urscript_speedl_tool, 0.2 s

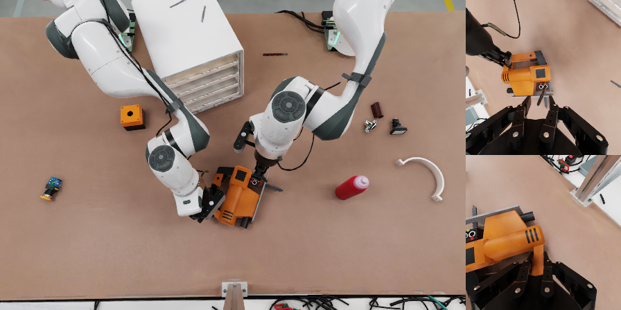R -76 963 143, 30 93 -22, -60 1 -80, 25. L 81 845 252, -8 99 -8, 42 11 90, 45. Camera 1010, -1 94 34, 100 1 0

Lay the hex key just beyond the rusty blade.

speedl(in_tool([0.000, 0.000, 0.000, 0.00, 0.00, 0.00]), a=5) # right
rq_move(255) # right
speedl(in_tool([-0.017, 0.028, -0.016, 0.35, 0.33, -1.34]), a=5) # left
rq_move(127) # left
